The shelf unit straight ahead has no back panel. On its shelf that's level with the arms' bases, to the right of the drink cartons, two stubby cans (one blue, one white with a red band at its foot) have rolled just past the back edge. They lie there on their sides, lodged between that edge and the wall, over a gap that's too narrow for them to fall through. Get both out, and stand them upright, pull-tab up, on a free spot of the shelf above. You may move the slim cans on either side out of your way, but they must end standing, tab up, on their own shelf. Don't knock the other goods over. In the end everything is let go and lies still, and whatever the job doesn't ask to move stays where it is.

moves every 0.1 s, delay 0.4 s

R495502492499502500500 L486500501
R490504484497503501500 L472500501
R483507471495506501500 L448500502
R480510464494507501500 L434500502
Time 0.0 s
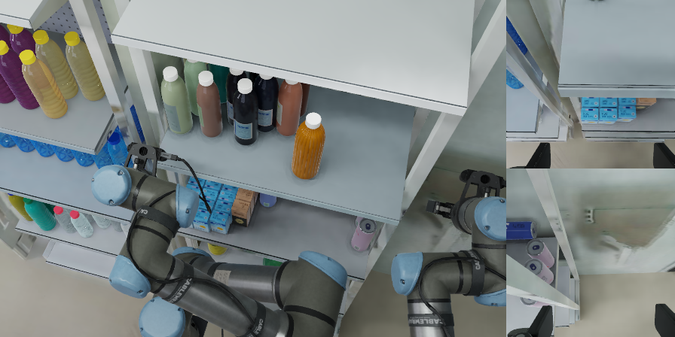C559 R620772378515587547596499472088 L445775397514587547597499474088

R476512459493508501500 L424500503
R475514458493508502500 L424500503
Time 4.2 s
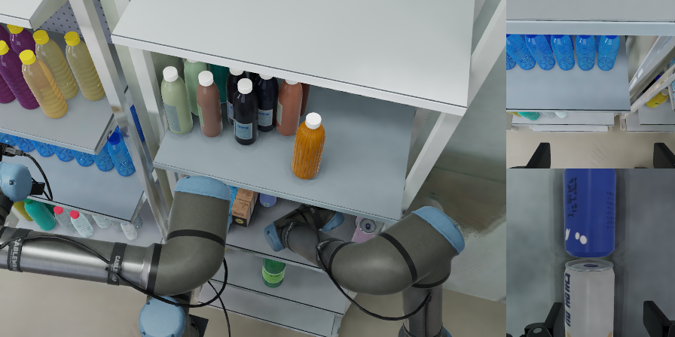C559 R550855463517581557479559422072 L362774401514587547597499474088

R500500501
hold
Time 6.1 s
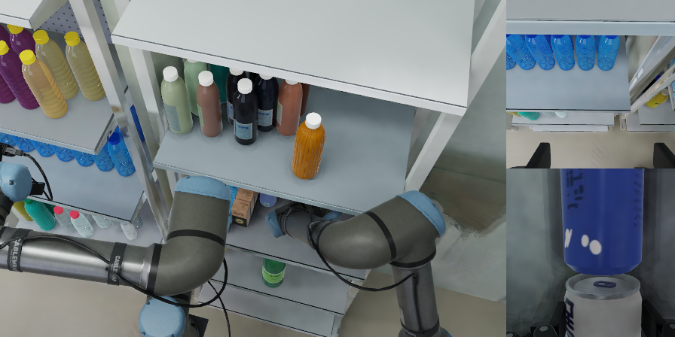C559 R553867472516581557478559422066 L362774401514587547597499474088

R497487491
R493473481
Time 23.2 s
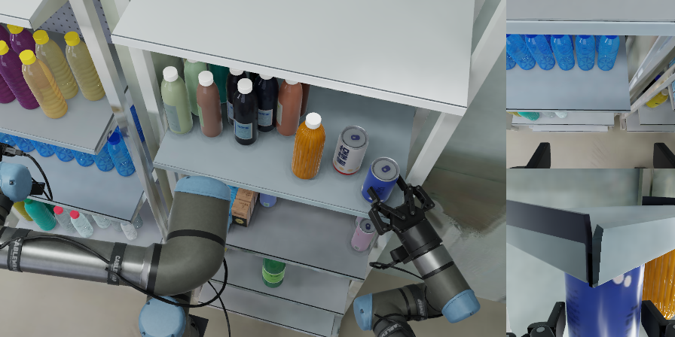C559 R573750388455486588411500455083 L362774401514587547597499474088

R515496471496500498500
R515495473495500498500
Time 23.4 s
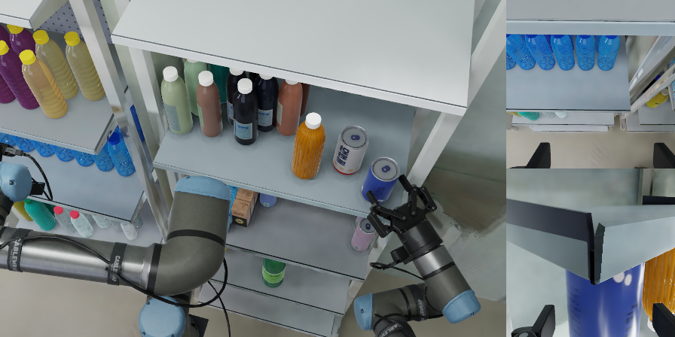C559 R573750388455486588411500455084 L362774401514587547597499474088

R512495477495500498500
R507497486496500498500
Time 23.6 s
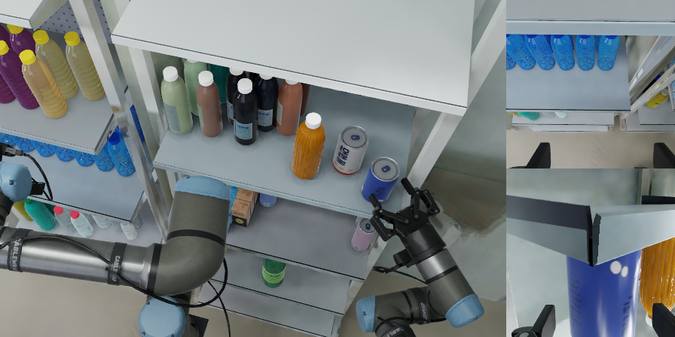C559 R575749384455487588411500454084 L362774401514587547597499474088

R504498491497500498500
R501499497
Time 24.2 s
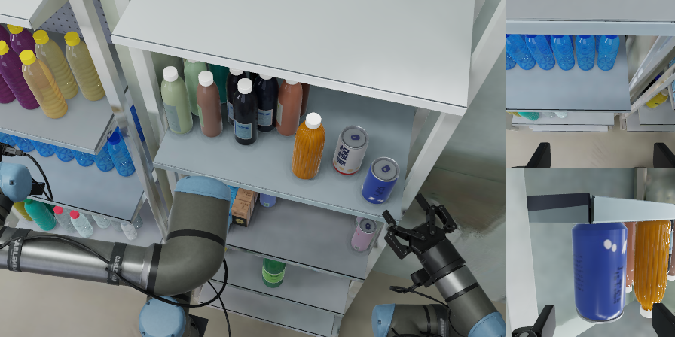C559 R580748375455495589411500455084 L362774401514587547597499474088

hold
hold
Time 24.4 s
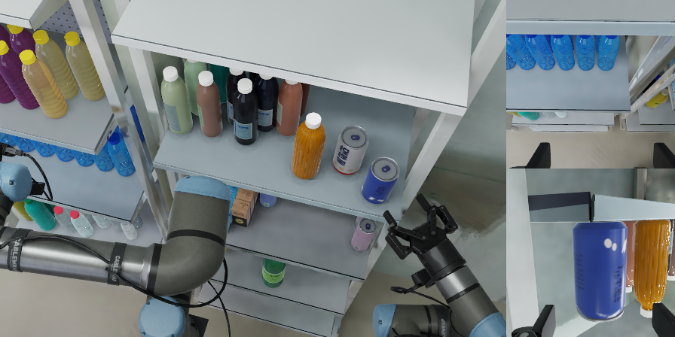C559 R580748375455495589411500455084 L362774401514587547597499474088

hold
hold
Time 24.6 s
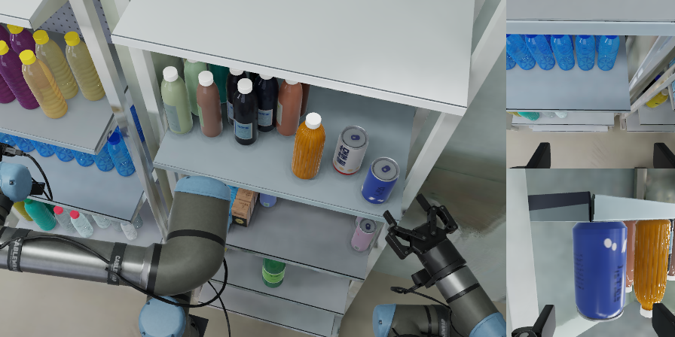C559 R580748374455495589411500455084 L362774401514587547597499474088

hold
hold
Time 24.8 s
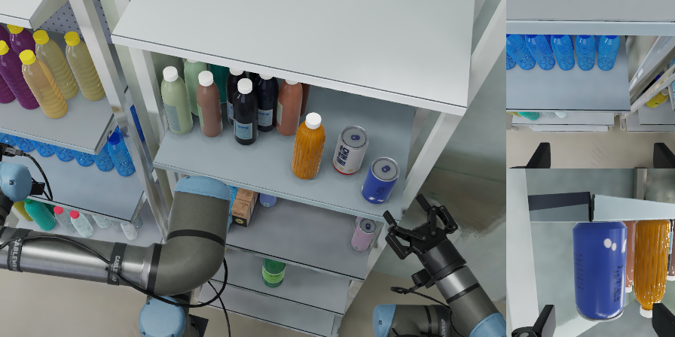C559 R580748374455495589411500455084 L362774401514587547597499474088

hold
hold
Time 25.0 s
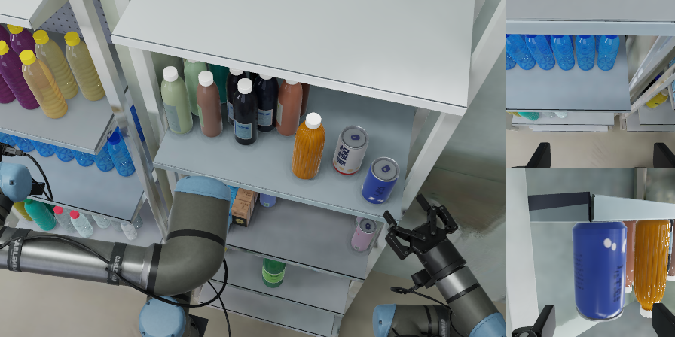C559 R580748374455495589411500455084 L362774401514587547597499474088

hold
hold
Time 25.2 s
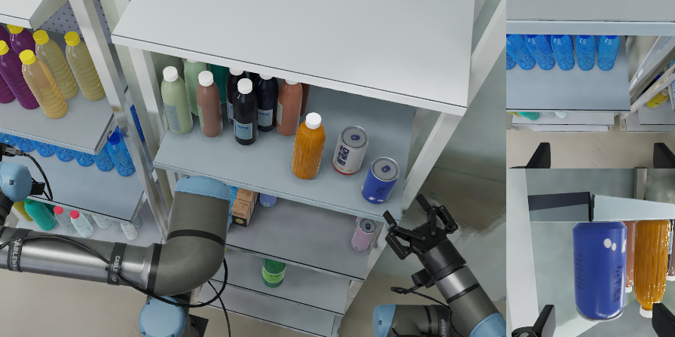C559 R580748374455495589411500455084 L362774401514587547597499474088

done
